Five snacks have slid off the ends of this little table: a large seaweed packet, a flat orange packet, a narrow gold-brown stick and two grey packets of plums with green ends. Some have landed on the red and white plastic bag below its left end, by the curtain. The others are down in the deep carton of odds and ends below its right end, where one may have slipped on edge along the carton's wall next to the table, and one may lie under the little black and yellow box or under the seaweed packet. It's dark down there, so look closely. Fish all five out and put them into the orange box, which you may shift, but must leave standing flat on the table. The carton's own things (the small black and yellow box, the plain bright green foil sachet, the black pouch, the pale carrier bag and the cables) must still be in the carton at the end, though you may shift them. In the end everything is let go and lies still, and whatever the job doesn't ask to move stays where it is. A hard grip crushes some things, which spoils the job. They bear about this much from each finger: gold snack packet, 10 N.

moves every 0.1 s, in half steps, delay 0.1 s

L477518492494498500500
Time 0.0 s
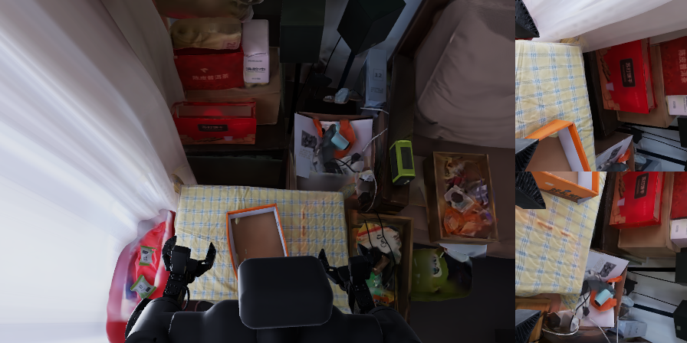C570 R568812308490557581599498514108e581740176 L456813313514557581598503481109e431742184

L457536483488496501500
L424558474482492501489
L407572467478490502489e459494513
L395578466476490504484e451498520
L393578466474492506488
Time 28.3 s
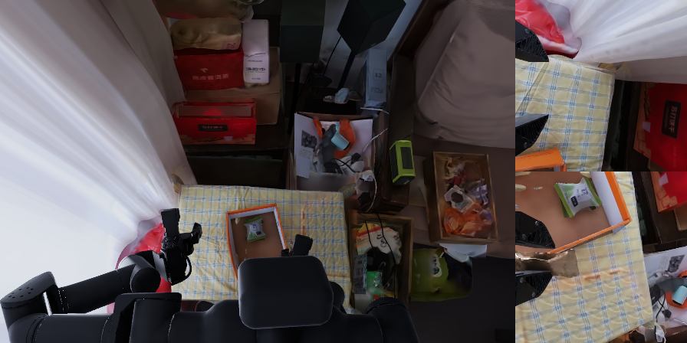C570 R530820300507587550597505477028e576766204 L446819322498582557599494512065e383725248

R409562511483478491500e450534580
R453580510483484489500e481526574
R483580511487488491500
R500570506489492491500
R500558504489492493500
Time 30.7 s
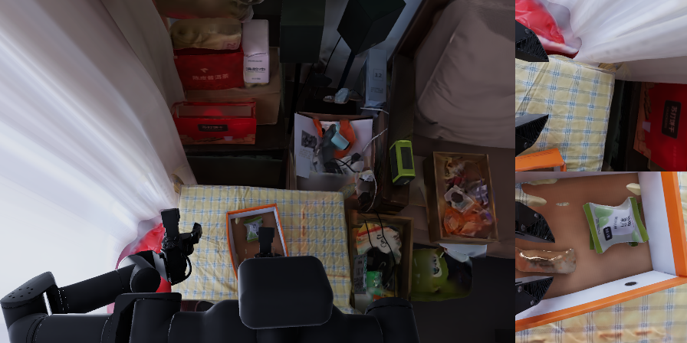C570 R515841301507594533600495495042e571774226 L446819322498582557599494512065e383725248

R562410491501502512500e560488475
R591436485501502514500
R621478477501504510500
R622504473501504510500
R628520468499502510500
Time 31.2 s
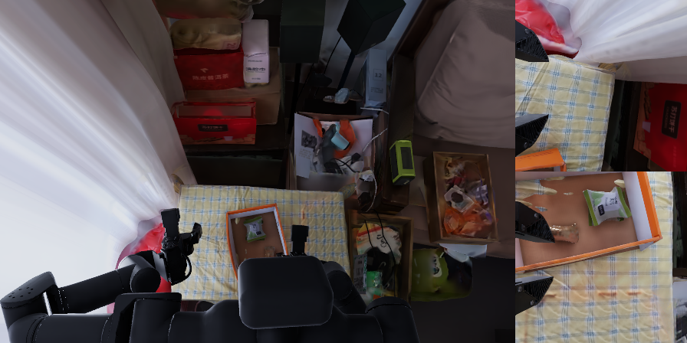C570 R533825298495594533600508494042e589768218 L446819322498582557599494512065e383725248

R628524468499502510500
R630528466499504508500
R626530464496504506500
R626536464496502506500
R626540466496502506500
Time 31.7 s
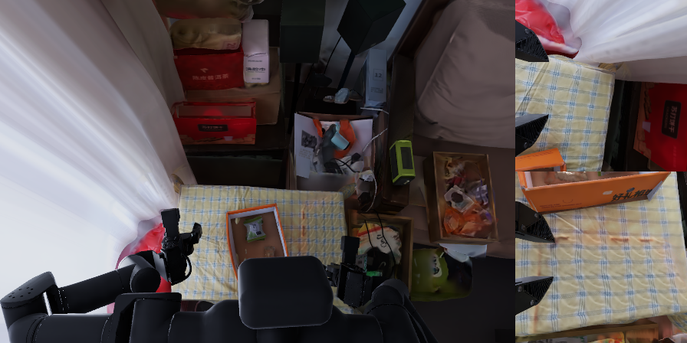C570 R565832291482593534597521492042e615746205 L446819322498582557599494512065e383725248

R628544462496502504500
R624546463496502506500
R622550463496504506500
R620554467496504506500
R608566476497502508500
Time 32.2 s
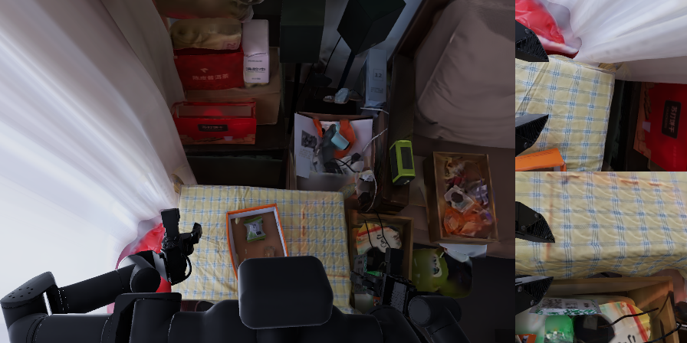C570 R592843284476591533595529491042e623732201 L446819322498582557599494512065e383725248

R601578486497502508500
R563590505497504508500
R528594522499504510500
R502578530501502510500
R498564528500502506500
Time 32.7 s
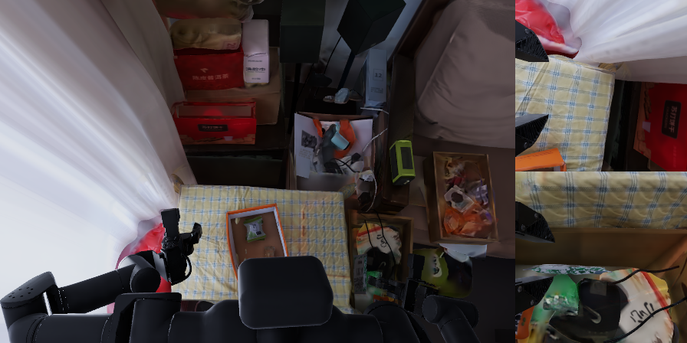C570 R609864283468589532592537489042e624739210 L446819322498582557599494512065e383725248

R494546523
R493536519
R495520510
R494506504
hold
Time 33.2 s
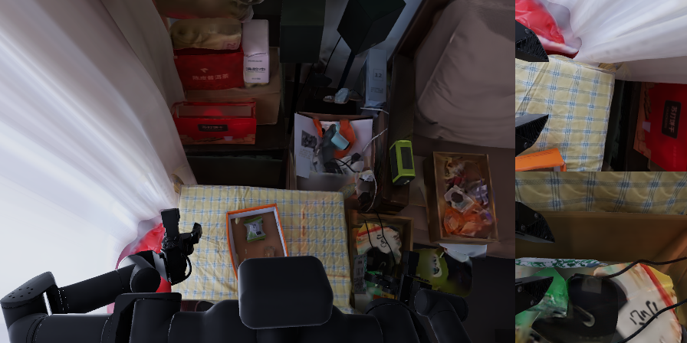C570 R608873288466589532591539488042e620747217 L446819322498582557599494512065e383725248

hold
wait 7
R498506500498500498494
R494510502496500496494
R492510505498500496500
R494510504498502494493
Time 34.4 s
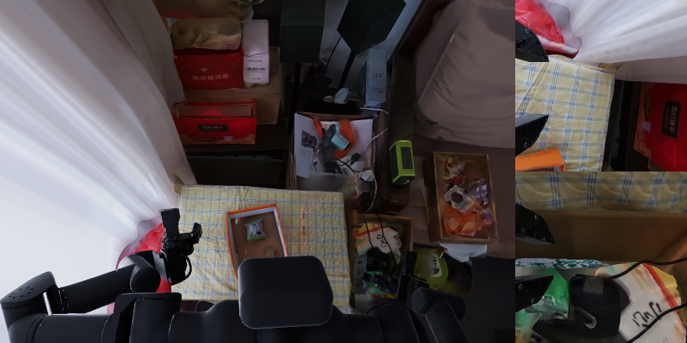C570 R607874287468590531592537487038e619748217 L446819322498582557599494512065e383725248

R492510503498502494494
R490508507
R492510507
R496512504
R496510504
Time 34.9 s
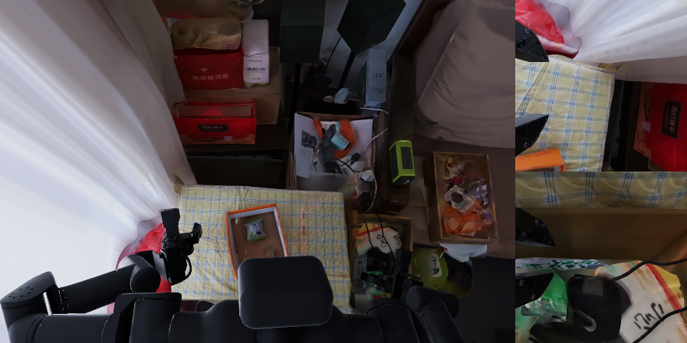C570 R606877288471591530593534486032e618751218 L446819322498582557599494512065e383725248

R496510504
R496512506
R496510506
R496510506
R496512506
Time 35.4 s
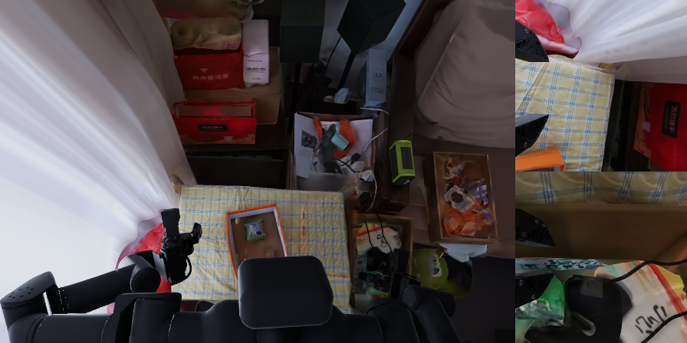C570 R605880289471591530593534486032e616753219 L446819322498582557599494512065e383725248

R496510504
R496508504
R496508504
R498504504500500500480
R500500502500500500480
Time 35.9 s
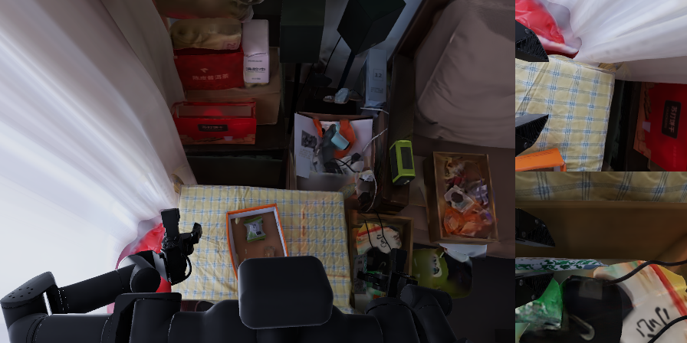C570 R604882290471591530593534486030e615754221 L446819322498582557599494512065e383725248

R502498502500500500473
R502498502500500500482
R502500502500500500492
R504500500500500498493
R504500500500500498493
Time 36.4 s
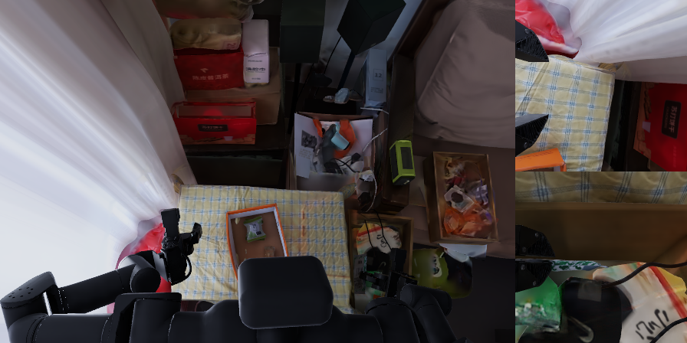C570 R604882290471591530593534486007e615754221 L446819322498582557599494512065e383725248

R504500500500500500493
hold
hold
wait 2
R508478499
R514456499
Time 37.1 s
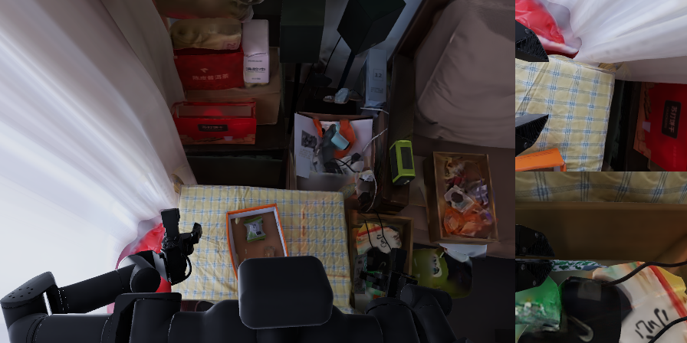C570 R604881290471591530593534486007e616753220 L446819322498582557599494512065e383725248

R514436499
R512428497
R510406497498496504494
R506388498498494506494
R500380502500492506494
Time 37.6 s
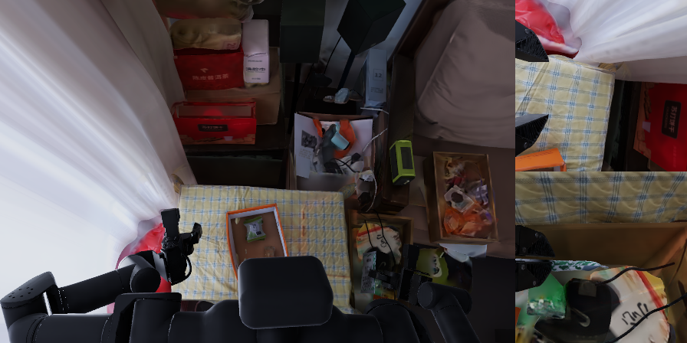C570 R608862290469591529592536486007e624742215 L446819322498582557599494512065e383725248

R488380497500492506494
R460388501500492506494e512452469
R436398503500490506494e500474472
R411414511503492508494
R399426514503494508494
